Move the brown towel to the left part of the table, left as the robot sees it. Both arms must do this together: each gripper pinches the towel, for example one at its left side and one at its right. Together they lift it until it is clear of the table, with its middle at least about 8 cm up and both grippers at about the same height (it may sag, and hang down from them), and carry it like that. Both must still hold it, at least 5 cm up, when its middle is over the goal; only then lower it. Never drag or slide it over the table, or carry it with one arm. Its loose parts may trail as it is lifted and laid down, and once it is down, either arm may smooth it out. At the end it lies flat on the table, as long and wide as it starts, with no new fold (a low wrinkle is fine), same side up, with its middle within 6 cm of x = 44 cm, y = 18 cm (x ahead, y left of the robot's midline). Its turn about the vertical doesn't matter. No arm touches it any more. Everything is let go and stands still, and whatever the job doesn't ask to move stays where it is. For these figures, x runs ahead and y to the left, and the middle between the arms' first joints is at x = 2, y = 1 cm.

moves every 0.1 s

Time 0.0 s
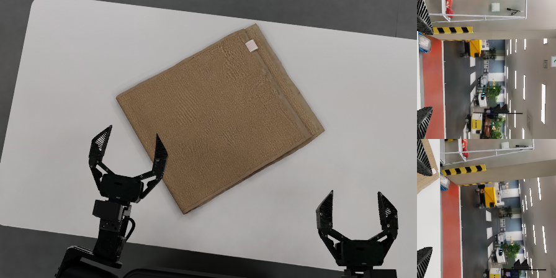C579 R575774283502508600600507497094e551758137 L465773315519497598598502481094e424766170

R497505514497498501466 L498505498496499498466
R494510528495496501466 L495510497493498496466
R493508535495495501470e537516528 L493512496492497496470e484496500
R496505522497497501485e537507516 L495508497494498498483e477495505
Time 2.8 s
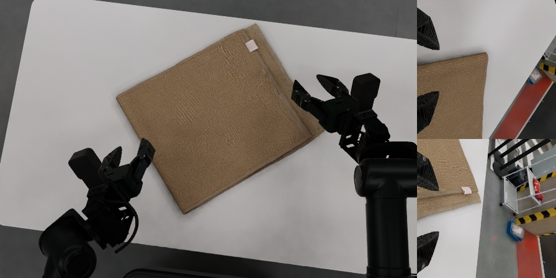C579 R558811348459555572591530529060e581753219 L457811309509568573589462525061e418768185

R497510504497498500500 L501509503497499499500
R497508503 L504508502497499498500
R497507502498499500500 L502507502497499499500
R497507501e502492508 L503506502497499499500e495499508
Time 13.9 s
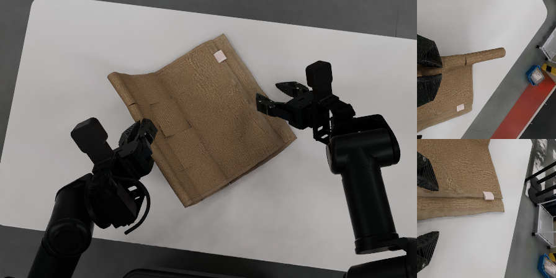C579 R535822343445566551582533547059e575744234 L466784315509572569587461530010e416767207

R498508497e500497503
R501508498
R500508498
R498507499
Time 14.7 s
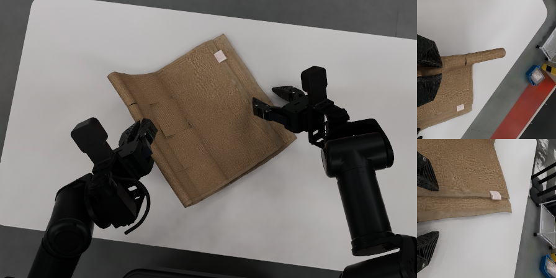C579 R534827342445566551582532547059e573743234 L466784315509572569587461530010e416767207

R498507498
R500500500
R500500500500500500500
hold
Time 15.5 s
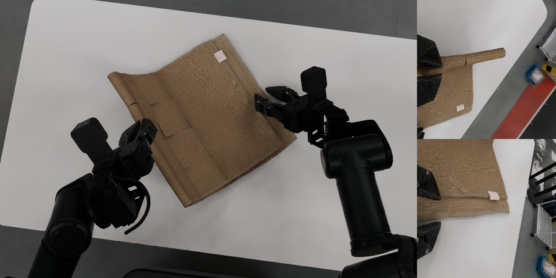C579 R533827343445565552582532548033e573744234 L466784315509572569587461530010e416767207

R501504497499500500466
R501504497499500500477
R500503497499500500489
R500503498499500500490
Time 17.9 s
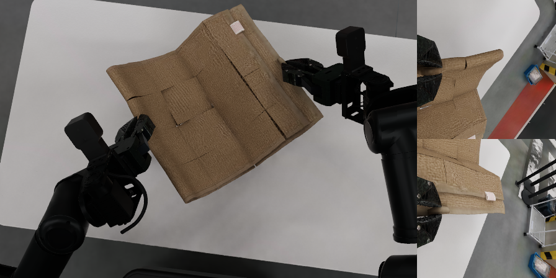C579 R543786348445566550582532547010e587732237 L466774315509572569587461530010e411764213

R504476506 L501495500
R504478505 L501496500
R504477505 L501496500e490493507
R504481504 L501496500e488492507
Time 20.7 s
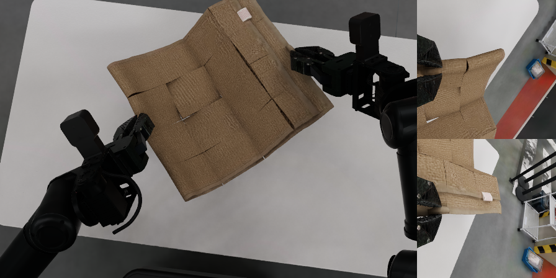C579 R545772347448566554585532543010e589730236 L465771314514572568588459524010e400756216

R484502465500509501490 L467501498500509502491
R484501465500509501490 L469502497499509502491e460468488
R482501465500509501490 L470503498499508502491e464467488
R482500466501509501490e478537475 L470503499500508502491
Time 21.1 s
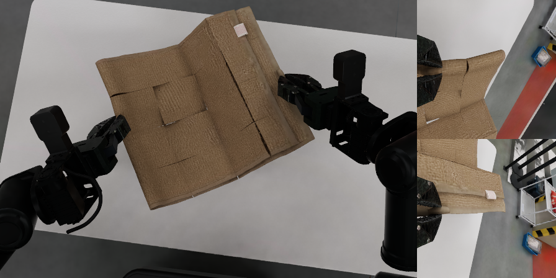C579 R539772334457566561590531531010e583746226 L455771314523572566591460511010e385744212

R481501466500509502490e476534475 L472503498500509501491
R484503467499510501490 L472503499499509501491
R481502467500509501490 L472503499499508501491
R487501480500505502490e486516482 L481502500500504501491
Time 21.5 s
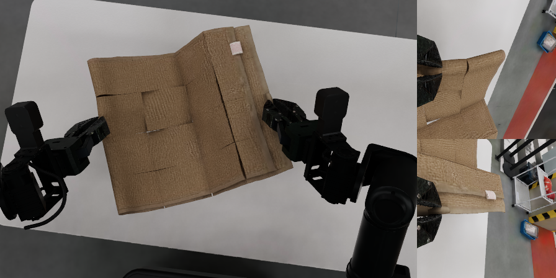C579 R532771322464566566593532519010e570759217 L446771313532572562592460499010e378735208

R487502480500505501490e494513480 L483503499500504501491
R488505473499508499490 L482502499500508501491
R476504465499508501490 L475502500499508502491
R478502467500509501490e485517466 L475502500499508501491
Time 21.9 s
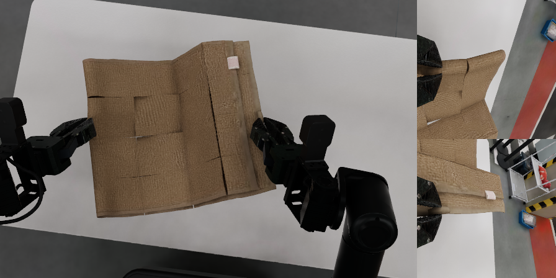C579 R527771311473566570595532507010e563765208 L440771312539572558591460488010e375731207

R477502467500509501490e495514464 L477503500500508501491
R478505466499508499490 L477504499500508501491
R476507466500507500490 L479506499500508501491
R475508467500507501490e491508463 L479508499499507501491
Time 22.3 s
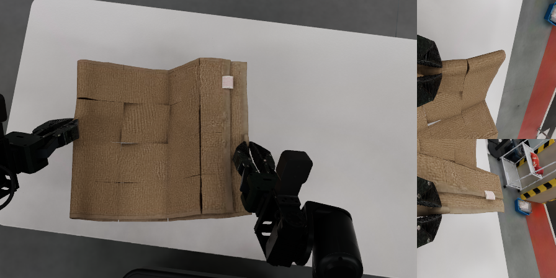C579 R519773299483565574595532494010e558769193 L433772312546572552589460476010e374728207

R476509467499508501490e498506464 L481508499499507501491
R478517470499507499490 L483514500500507501491
R478523472500505500490 L485522500500506501491
R480525474499504501490e508500468 L488526498499506501491
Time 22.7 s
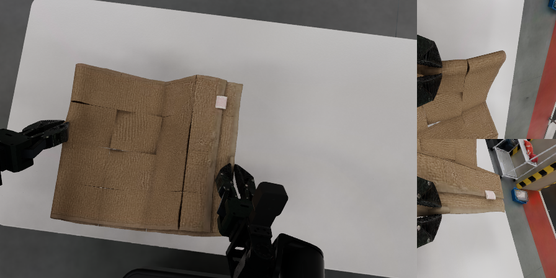C579 R512779289491565575593532483010e557771179 L427778312551572547586461466010e373727208

R487531483e521498480 L492531498499503500491
R493537492 L495537499
R497542495 L498541497
R497542495e519497492 L499540497
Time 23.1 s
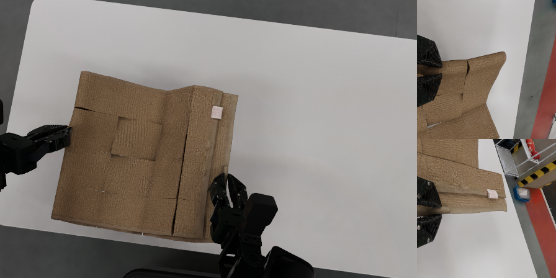C579 R510792287491565575593533482010e563770173 L426792312552572546585461465010e374729207

R498542495e519497495 L499540498
R499541496 L499540498
R502540496 L494538500
R507540495 L490537500
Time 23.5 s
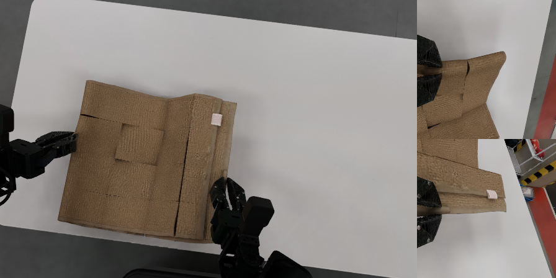C579 R511807287491565575593533483010e569769171 L425807311552572546585461465010e376734206

R509537495 L489534501
R506525495e510498499 L493523500
R505520496e509498501 L494518500
R504519498 L493518500
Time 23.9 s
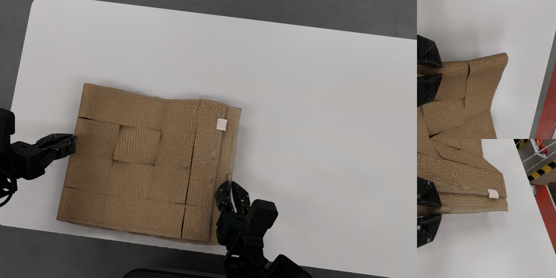C579 R514816286491566575593533482010e572768169 L422816312552572546585461465010e378736207

R504519498 L493519499
R503516497 L494517499
R503513497 L496514499
R502512497 L497512498
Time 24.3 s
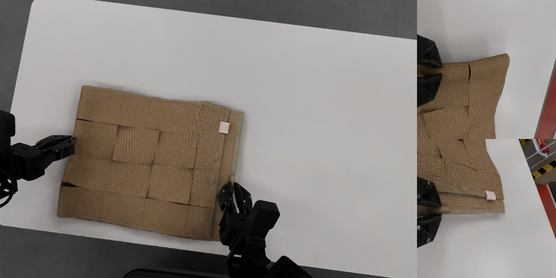C579 R515821286491566575593533483010e573768169 L421821312552572546585460465010e379738208

R502511497 L497510499
R502511497 L496510499
R502511498e505499503 L496510499
R503510498e505499503 L495510499
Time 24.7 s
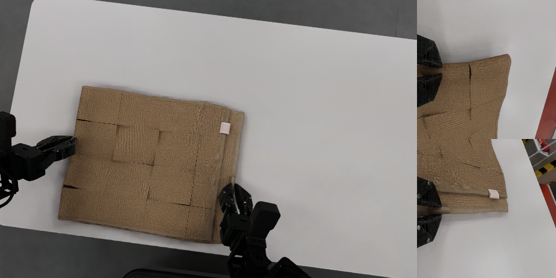C579 R515824285491566575593533482010e573768169 L421823313553571546585460465010e380739208

R502507498 L495509498
R501504499 L495508498
R501503499 L495507497
R501502499 L495506497
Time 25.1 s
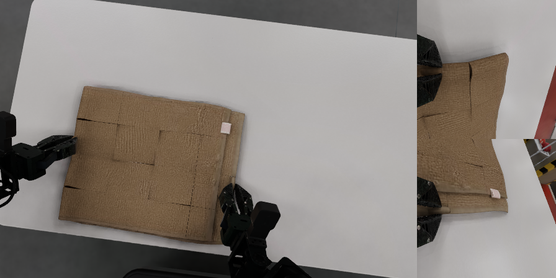C579 R516825285491566575593533483010e574768169 L421823313553571546584459465010e381739209

R501502499 L495506497
R501502499 L495506497
R501502499 L494506497
R501502499 L494506497
L495507497
L495507497
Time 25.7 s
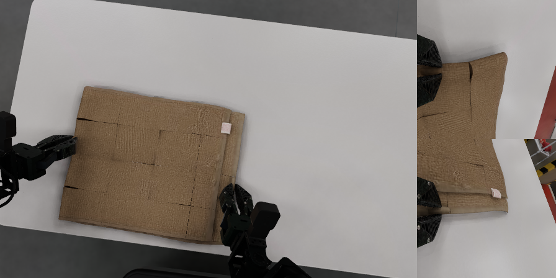C579 R516825285491566575593532483010e574768169 L421823313553571546584459465010e381739209

L494506497
L494506497
L494506497
L494506497
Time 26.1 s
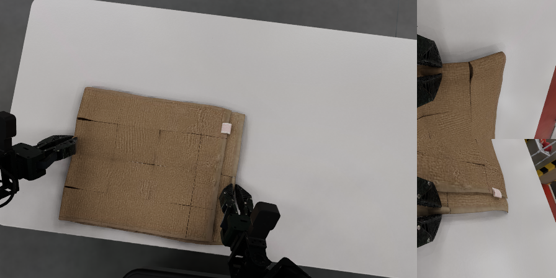C579 R516825285491566575593532483010e574767169 L421823313553571546584459465010e381739209

L495506497
L495506497
L494506497
L494507497
L495506497
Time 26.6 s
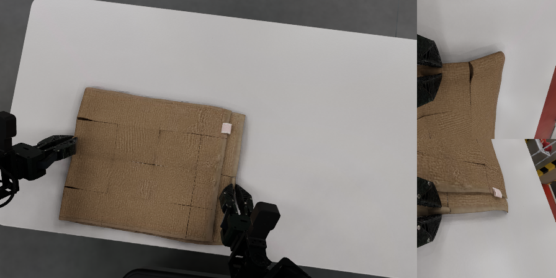C579 R516826285491566575593532483010e574767169 L421823313553571546584459465010e381739209

R500500500500501500520 L495506497499500502520
R500500500500501500520 L494506497499500502520
R499499500500500500517 L495505498499500502517
R497499500500500501507 L500499501500500500508
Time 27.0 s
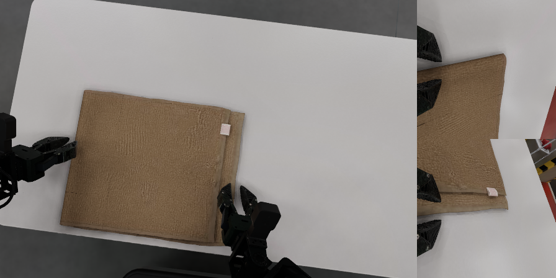C579 R517826285492566575593531482027e574767169 L419825312552572546585461465027e381739209

R497499500 L501499501
R497499500 L501498501
R498499499 L501498501
L501498501
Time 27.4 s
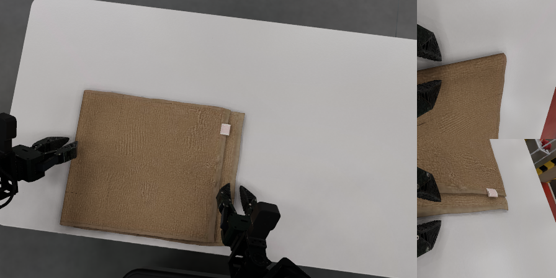C579 R516826285492566575593532482029e573768169 L419825312552572545585461465029e381739209

R506482495500500500521 L492482498501500500520
R514465490500500500521 L483464495500500500520
R521453486501500500536 L475455489500500501536
R521451481501500500526 L475454484500500501527
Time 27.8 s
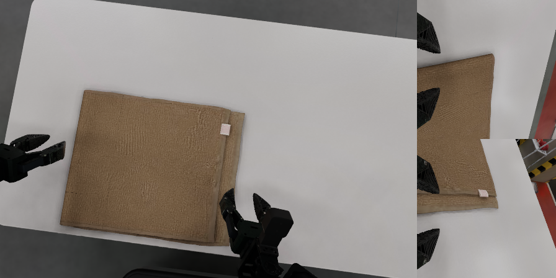C579 R522812280492566574593533481058e581764165 L413810310552572546585460465057e374729205

R519449477501499499527 L475455477500500501528
R518449474501499499516 L476455475500500501517
R511469485501500500510e510491485 L485474483499500500510
R504490495e499498492 L494492495
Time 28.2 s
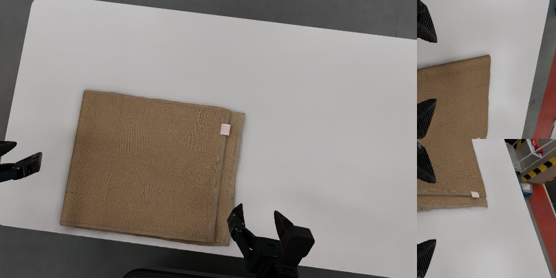C579 R527797272491566575593532482079e588760160 L406796303552572546585461465079e370721197

R501500499 L500502497e501504498
L500501498e502505498
hold
hold
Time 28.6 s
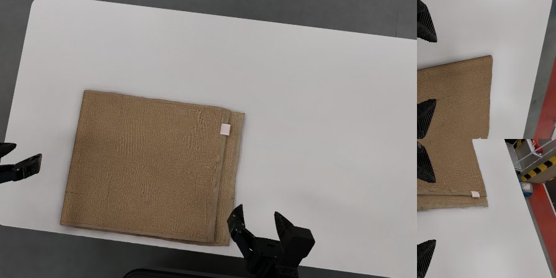C579 R527797272492566575593532482080e588760159 L405796302552572546585461466079e370722196

hold
hold
hold
hold
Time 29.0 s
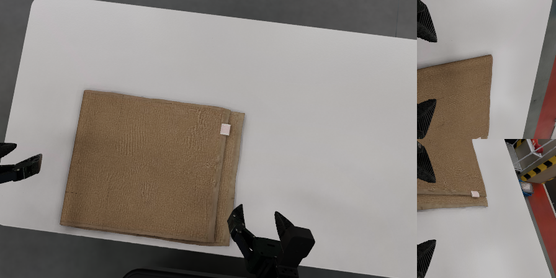C579 R527797272492566575593532482080e587760159 L406796302552572546585460466079e370722196

hold
hold
hold
hold
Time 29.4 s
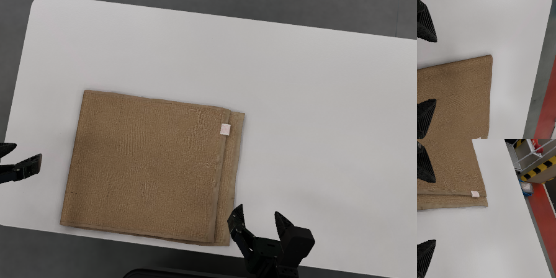C579 R527797272492566575593532482080e587760159 L405796302552572546585460465079e370722196

hold
hold
hold
hold
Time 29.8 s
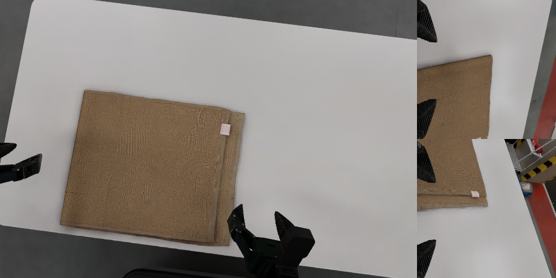C579 R527797272492566575593532482080e587760159 L405796302552572546585461465079e370722196

done
